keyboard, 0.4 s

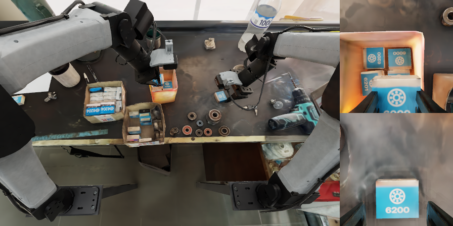R 233 517 318, -40 91 -9, -26 -2 97, 62. L -35 426 321, 43 90 7, 12 2 -99, 37. Camera 548, 2 91 41, 100 -2 0

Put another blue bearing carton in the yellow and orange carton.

R> a2 f4 s1 x1 L> f1 x4
